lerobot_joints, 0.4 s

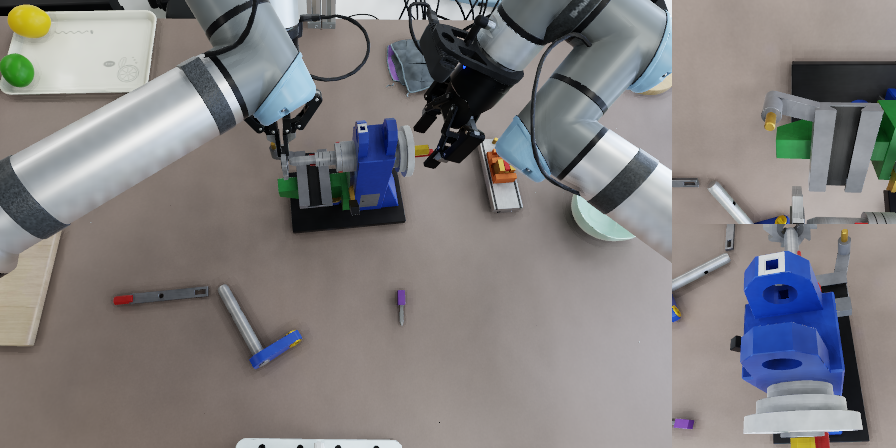R joints 53 -51 77 -73 150 324, 559 -166 177, -24 40 -88, 97 9 -22, 73. L joints -48 -160 -56 -60 -145 -37, 548 56 194, -52 -4 -85, 9 -100 -1, 8. Camera 211 -16 774, 34 -2 -94, 0 -100 1
{"right_j1.pos": 53.4, "right_j2.pos": -50.9, "right_j3.pos": 77.4, "right_j4.pos": -73.4, "right_j5.pos": 150.2, "right_j6.pos": 323.8, "right_grip.pos": 83, "left_j1.pos": -48.2, "left_j2.pos": -159.7, "left_j3.pos": -55.6, "left_j4.pos": -60.0, "left_j5.pos": -145.2, "left_j6.pos": -37.0, "left_grip.pos": 9}

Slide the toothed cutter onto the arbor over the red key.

{"right_j1.pos": 53.4, "right_j2.pos": -50.9, "right_j3.pos": 77.4, "right_j4.pos": -73.4, "right_j5.pos": 150.2, "right_j6.pos": 323.8, "right_grip.pos": 82, "left_j1.pos": -48.1, "left_j2.pos": -160.3, "left_j3.pos": -54.8, "left_j4.pos": -60.4, "left_j5.pos": -145.1, "left_j6.pos": -37.2, "left_grip.pos": 0}
